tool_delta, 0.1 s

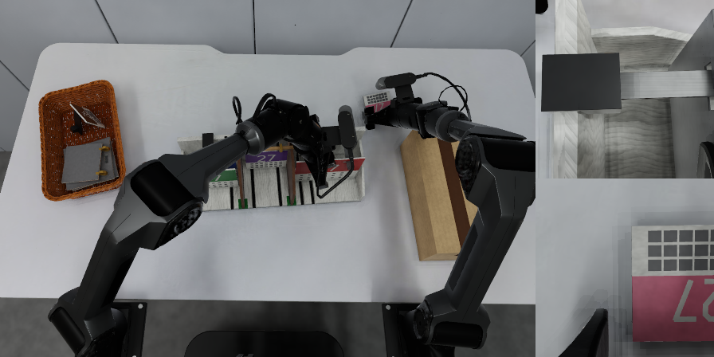R 307 847 522, -14 80 58, 97 1 22, 96. L 143 761 341, 50 87 4, 7 1 -100, 5. Camera 877, 1 93 37, 100 -1 0

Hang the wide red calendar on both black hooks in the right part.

R500501514499500500501 L499500500500499500495
